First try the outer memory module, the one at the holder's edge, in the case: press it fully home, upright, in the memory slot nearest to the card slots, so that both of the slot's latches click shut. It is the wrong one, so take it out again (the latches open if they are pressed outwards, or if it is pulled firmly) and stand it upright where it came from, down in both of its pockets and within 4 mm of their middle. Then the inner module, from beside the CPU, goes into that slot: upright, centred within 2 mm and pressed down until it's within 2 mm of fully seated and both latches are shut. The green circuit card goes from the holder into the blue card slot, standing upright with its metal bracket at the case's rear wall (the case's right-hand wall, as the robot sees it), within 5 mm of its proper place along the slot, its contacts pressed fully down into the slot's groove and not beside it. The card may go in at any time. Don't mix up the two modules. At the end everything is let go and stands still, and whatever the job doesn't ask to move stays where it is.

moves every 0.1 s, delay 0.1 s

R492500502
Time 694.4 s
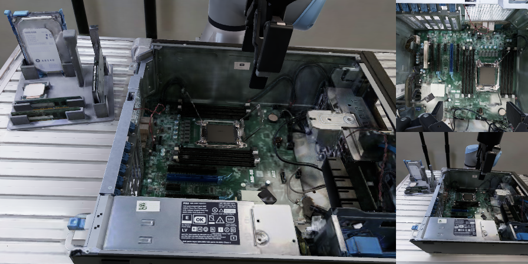C546 R523571346496600500500500600088

R484500504
R464499509500498500491
R449498512500497499491
R434498515500497499483
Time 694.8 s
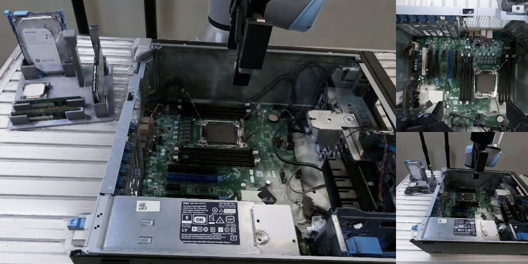C546 R512571348496600500498500600078

R429498517500497499492
R426498517500497499483
R425497517500496499492
R425497517500496499483
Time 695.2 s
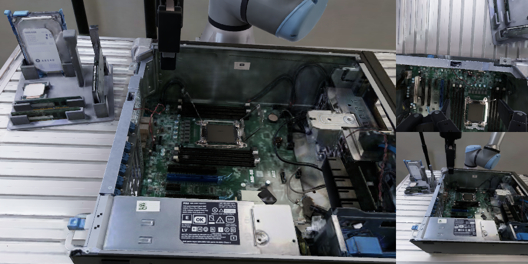C546 R485570355498600500494500600061

R425497518500496499492
R425497517500497499483
R425497517500497499492
R426499516500497500484
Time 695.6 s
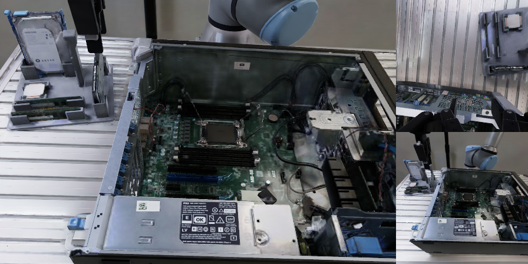C546 R458569361499600500489500599045

R426500517500496500491
R430511516500497499484
R434521516500497499493
R450541511500498499490
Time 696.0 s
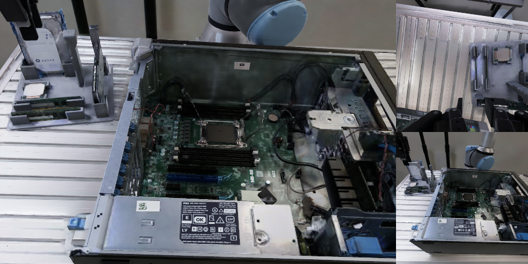C546 R432573368500600500485500599029

R462551509
R480561505
R489562503
R498557500
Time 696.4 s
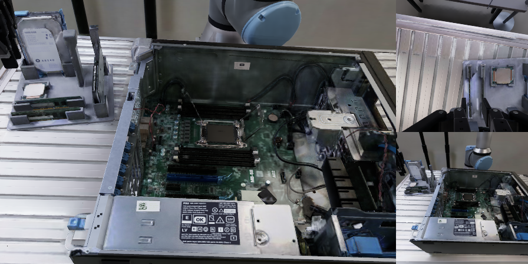C546 R422593370500600500484500599026

R499550500
R500534500
R500523500
R500510501
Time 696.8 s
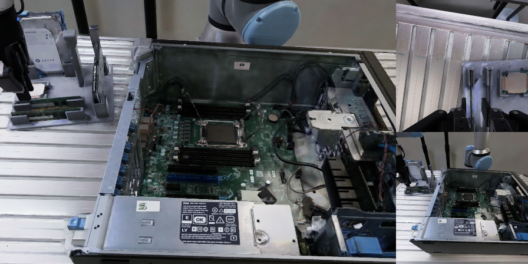C546 R422608370500600500484500599026

R500504501
hold
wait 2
R499508500500499500500
R500517499
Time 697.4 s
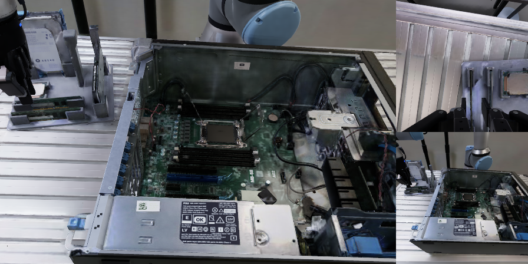C546 R422609370500600500483500599026

R501526499500498500494
R501528500500499500494
R501523500500499500491
R501516500
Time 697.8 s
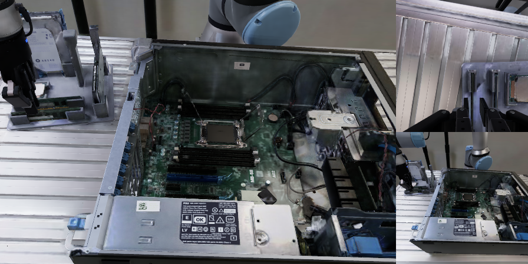C546 R422618370500600500482500598019

R500507499500500500481
R500503499500500500484
R500501500500500500486
R500500500
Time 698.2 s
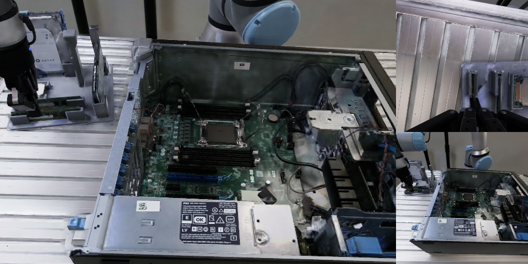C546 R422620370500600500482500598003

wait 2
R500496500
R500493500
R500488500
R499485499
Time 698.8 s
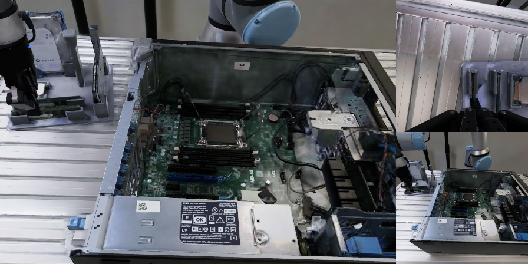C546 R422618370500600500482500598003

R499483499
R499483499
R500484500
R499485500
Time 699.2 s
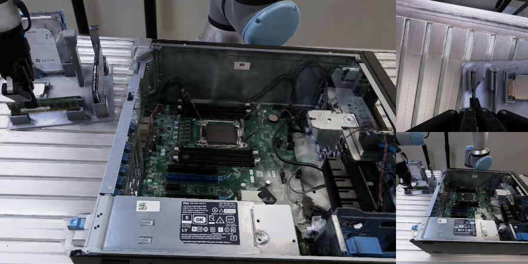C546 R422613370500600500482500598003

R499491500
R499496499
hold
hold
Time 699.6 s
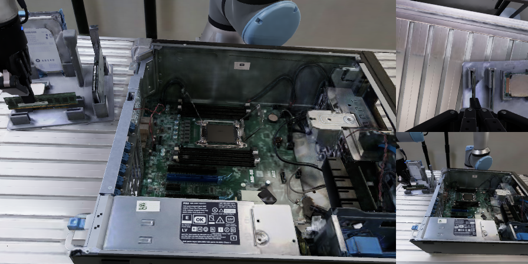C546 R422611370500600500482500598003

R500491500
R500482500
R500460500
R499444500
R501428499
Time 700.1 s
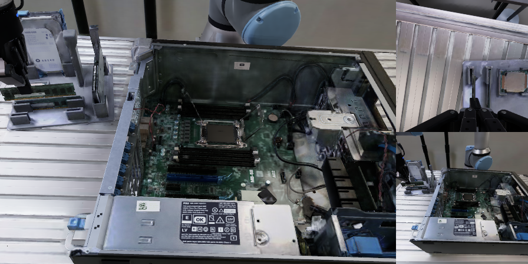C546 R422598370500600500482500598003

R504424498
R520427493500501500498
R534433489500502500498
R555454482500504501498
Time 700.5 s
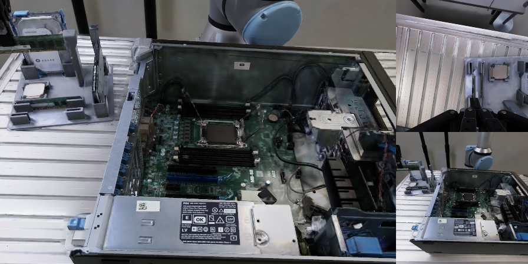C546 R429572368501600500483500599003

R564469479500505501498
R573488477500505500498
R573495477500505500498
R575500476500505500498
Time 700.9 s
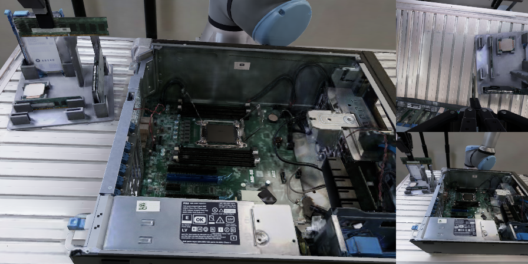C546 R453565360500600500489500599003

R576500476500505500498
R575500477500505500498
R575500477500505500498
R574506477500505500498
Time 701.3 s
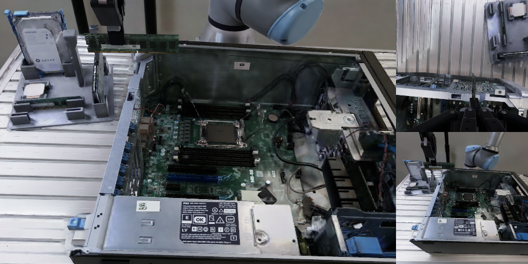C546 R481564350500600500496500600003

R573512478500505500498
R564530481500504500498
R555544483500503500498
R536561489
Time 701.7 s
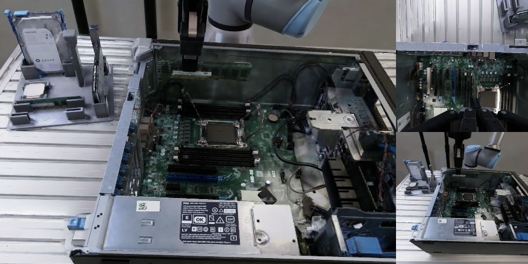C546 R505574343500600500501500600003

R523568493500502500498
R509568498
R504563500
R500549501
